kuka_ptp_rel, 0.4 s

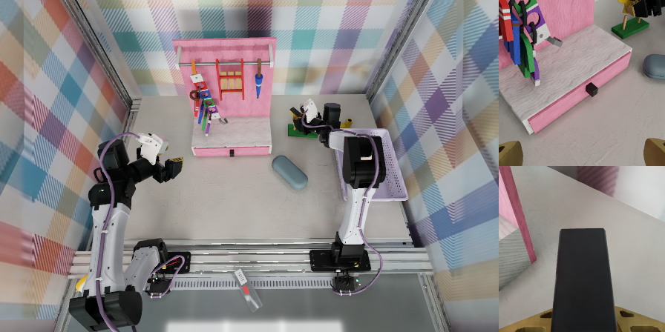R joints 1 124 76 18 -34 -21, 558 -205 95, 71 57 -42, 64 -77 5, 22. L joints 8 49 52 -37 41 24, 267 232 282, 70 -57 -42, -62 -78 1, 64. Camera -161 1 954, 50 0 -87, -1 -100 -1

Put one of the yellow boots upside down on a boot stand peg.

R: PTP_REL {A1 0.00, A2 1.47, A3 0.67, A4 -0.67, A5 -0.50, A6 -0.33}
R: GRIP(0.0)
L: GRIP(64.4)
